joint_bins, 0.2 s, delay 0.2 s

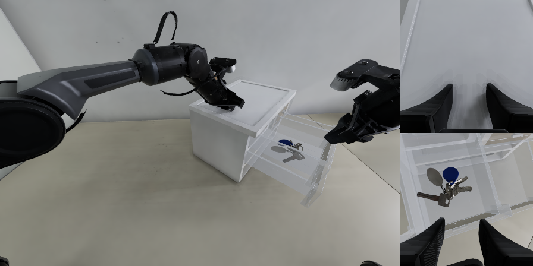R joints -21 60 -56 16 68 -57, 240 -324 258, 45 9 -89, 49 -86 16, 38. L joints -45 120 -115 1 45 0, 418 -106 244, 51 -47 -72, -68 -73 0, 39. Camera -13 -30 462, 79 3 -61, 0 -100 -4

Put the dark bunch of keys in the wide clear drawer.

133 136 128 126 128 136 98 128 128 128 128 128 128 97
